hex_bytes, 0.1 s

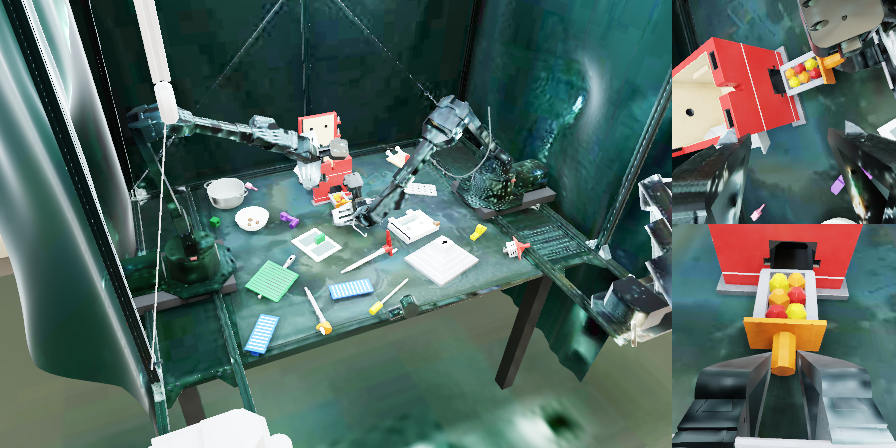R 37 908 1213, -34 51 79, 91 -2 41, 15. L -42 743 1183, 35 74 58, 9 59 -80, 55. Camera 936, 0 62 78, 100 0 0

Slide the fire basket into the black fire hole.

801800807800800800FFF800800800800800800000
